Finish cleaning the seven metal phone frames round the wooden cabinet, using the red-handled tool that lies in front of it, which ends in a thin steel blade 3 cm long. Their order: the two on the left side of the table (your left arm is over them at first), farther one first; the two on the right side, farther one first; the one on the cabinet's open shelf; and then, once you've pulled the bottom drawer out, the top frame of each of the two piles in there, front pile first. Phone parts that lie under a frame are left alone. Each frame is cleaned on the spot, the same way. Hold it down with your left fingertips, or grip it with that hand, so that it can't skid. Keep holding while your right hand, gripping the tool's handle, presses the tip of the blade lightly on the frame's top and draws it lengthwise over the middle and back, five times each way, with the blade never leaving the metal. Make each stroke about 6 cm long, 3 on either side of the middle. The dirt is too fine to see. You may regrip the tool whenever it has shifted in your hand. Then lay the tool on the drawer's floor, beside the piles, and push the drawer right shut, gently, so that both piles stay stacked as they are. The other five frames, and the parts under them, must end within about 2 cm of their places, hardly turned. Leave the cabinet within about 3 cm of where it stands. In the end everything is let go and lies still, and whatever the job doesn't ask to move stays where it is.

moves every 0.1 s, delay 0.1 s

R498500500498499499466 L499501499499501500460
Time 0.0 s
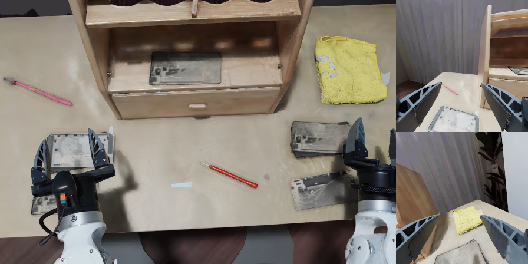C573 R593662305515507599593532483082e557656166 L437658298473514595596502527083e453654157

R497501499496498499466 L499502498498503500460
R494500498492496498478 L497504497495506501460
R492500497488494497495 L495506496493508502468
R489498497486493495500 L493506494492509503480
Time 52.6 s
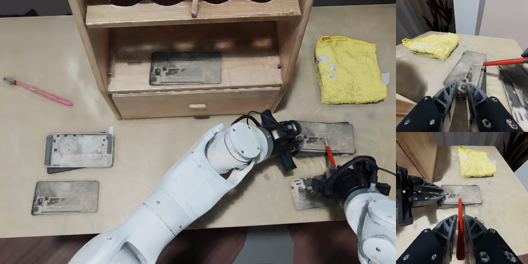C573 R578685286505580560600499493011e623593200 L566698308575560527534501406019e464644234

R515506499498503497490 L497504499
R513504499498503497490 L497504499
R513504498497503497490 L497504499
R497503500498500501490 L497504499
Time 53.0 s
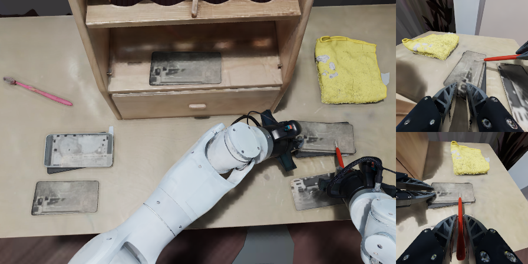C573 R584687285510581558599495490011e623594200 L566698308575560527534501406019e464644234

R482501502499497504490 L497504499
R474500503499495506490 L497504499
R473500504499494506490 L497504499
R475500504500494506490 L497504499
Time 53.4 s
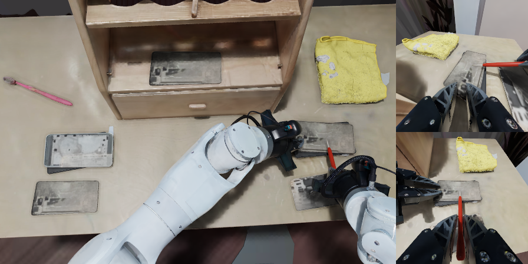C573 R578688285503582557600500494011e623594202 L566698308575560527534501406019e464644234

R476500504500495505490 L497504499
R496500501499499501490 L497504499
R513500499498503497490 L497504499
R524500498498505495490 L497504499
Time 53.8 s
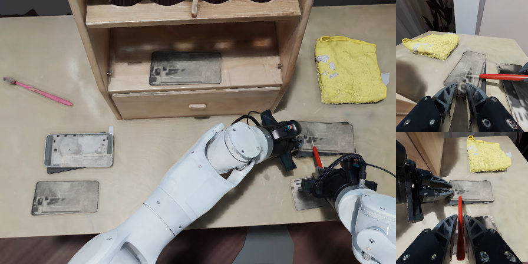C573 R573688286498583556600504498011e622595204 L566698308575560527534501406019e464644234

R525500499499505494490 L497504499
R526500499499506494490 L497504499
R525500499499506495490 L497504499
R506500500499501499490 L497504499
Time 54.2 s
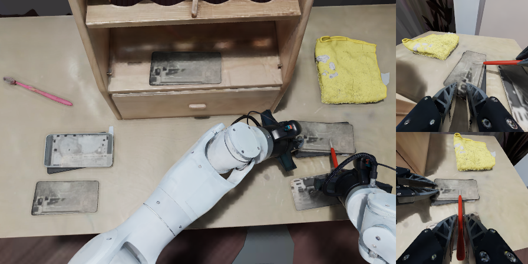C573 R582688285508584554599496491011e623594202 L566698308575560527534501406019e464644234

R487500502499497503490 L497504499
R476500503499495506490 L497504499
R474500504500495506490 L497504499
R475500504500495505490 L497504499
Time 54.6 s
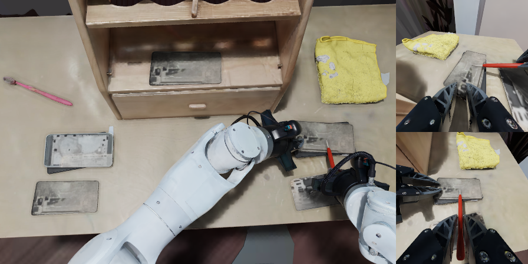C573 R578689285503585553600500494011e623594203 L566698308575560527534501406019e464644234

R474501503500495506490 L497504499
R494501501499499502490 L497504499
R514500499498503497490 L497504499
R525500498498505494490 L497504499
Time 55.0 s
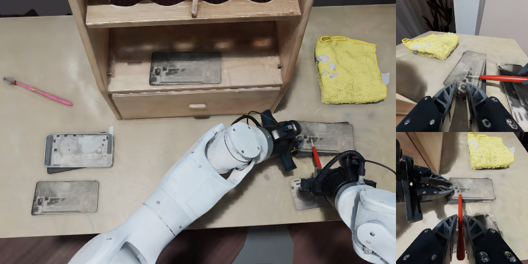C573 R572689285497585552600505498011e622595205 L566698308575560527534501406019e464644234

R526500498499505494490 L497504499
R525500498499505494490 L497504499e497498504
R526500499498506494490 L497504499e497498504
R506500501499502499490 L497504499
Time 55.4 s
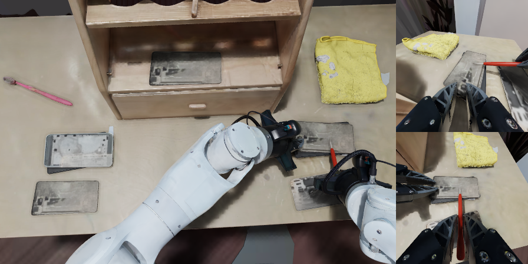C573 R582689284508586550600496491011e623594203 L566698308575560527534500406019e463644234

R487500503500497504490 L498504499
R476500503500495506490 L498504499
R475500503499495505490 L498504500
R474501504499495506490 L498504500
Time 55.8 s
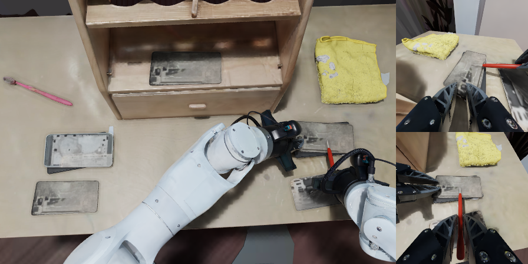C573 R578690284503587549600500494011e622595204 L566698308575560527534500406019e463644235

R474501504500495506490e498508505 L497504499
R496500502499499501490e500506499 L497504499
R514501498498503497490 L498504499
R525501498499505494490 L498504500
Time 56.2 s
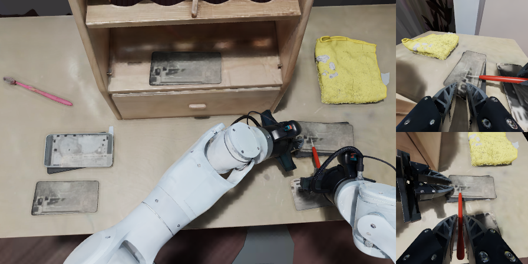C573 R572690285497588548600504498011e622596205 L566698308575560527534500406019e463644235

R526501497499505494490 L498504500
R526501498498505494490 L498504499
R526501497498506494490 L497504499
R506500500499502499490 L497504499
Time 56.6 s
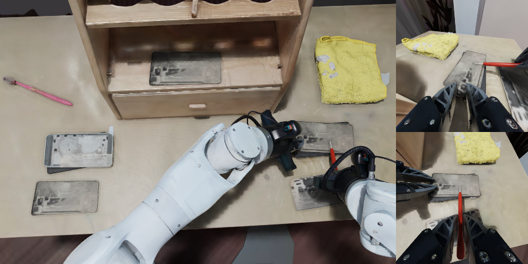C573 R582690284508588546600496491011e622596204 L566698308575560527534500406019e463643235

R486500502499497504490 L498504499
R476500504499495506490 L498504500
R475500504500495506490 L498504500
R475500504500496506490 L498504499
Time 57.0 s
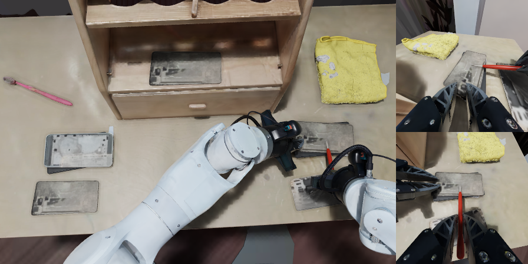C573 R578691284502589545600500494011e622596205 L566698308575560527534500406019e463644235

R475501504500495506490 L497504499
R493500502499499501490 L497504499
R515500500499503496490 L498504499
R524500499499505495490 L498504500
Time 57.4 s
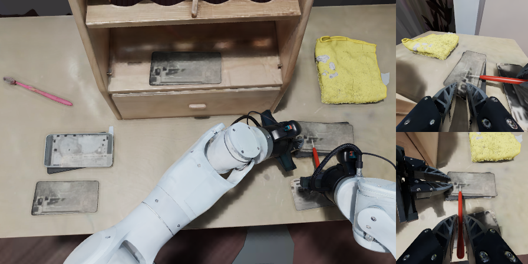C573 R572691284497590544600504497011e622597206 L566698308575560527534500406019e463644235

R526500498498505494490 L498504500
R526500498498505494490 L498504499
R526500499499505494490 L497504499
R507500501499501499490 L497504499
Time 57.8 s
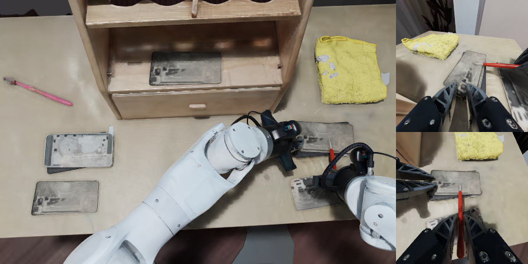C573 R582691284507590542600496491011e622596205 L566698308575560527534500406019e463643235

R486501502499497504490 L498504499
R476501503500496506490 L498504500
R475500504500496506490 L498504500
R474500503499495506490 L498504499
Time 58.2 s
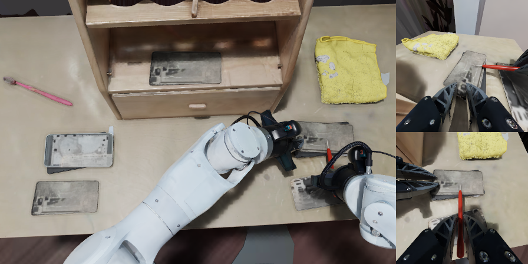C573 R578692284502591541600500494011e622597206 L566698308575560527534500406019e463644235

R473500504499495506490 L497504499
R494500502499499501490 L497504499
R515500500499503497490e500503496 L497504499
R525500499499505494490e501502493 L498504500
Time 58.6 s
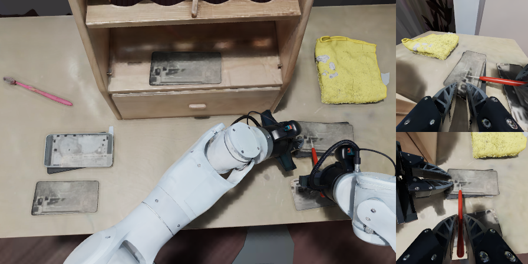C573 R572692284497592540600504498011e621598208 L566698308575560527534500406019e463644235

R526501497498505494490 L498504500
R527501497498505494490 L498504499
R530501498498506493490 L497504499
R518493499499504495490 L497504500
